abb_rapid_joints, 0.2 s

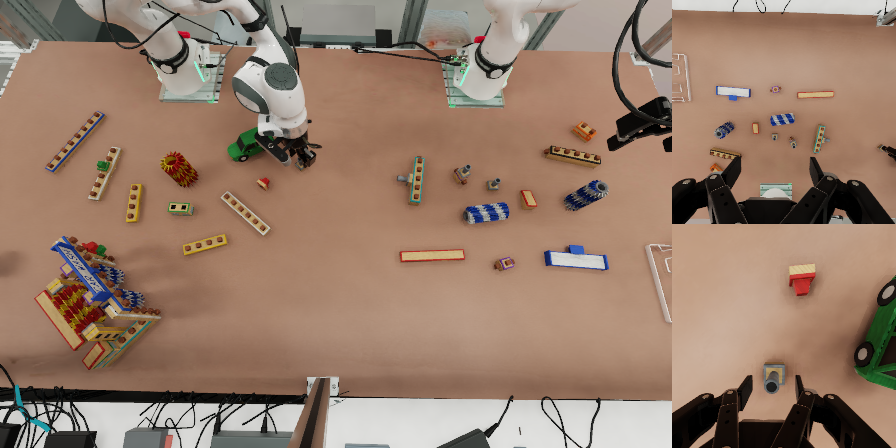R joints 40 23 12 -130 -10 153 102, 319 -97 45, -1 0 -100, -67 -74 0, 57. L joints 3 7 -5 -78 -1 79 -3, 556 498 503, -7 -2 -100, 0 -100 2, 88. Camera 839 24 935, -32 0 -95, -1 100 0
T_ROB_R: MoveAbsJ [40.4,23.0,11.8,-130.4,-9.9,152.9,101.8], vmax, fine, tool0;
T_ROB_R: g_MoveTo 57.3;
T_ROB_L: MoveAbsJ [2.9,6.5,-4.5,-78.4,-0.9,79.4,-3.4], vmax, fine, tool0;
T_ROB_L: g_MoveTo 87.7;

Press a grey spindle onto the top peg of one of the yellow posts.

T_ROB_R: MoveAbsJ [40.9,25.2,11.2,-129.5,-10.6,154.1,102.3], vmax, fine, tool0;
T_ROB_R: g_MoveTo 57.2;
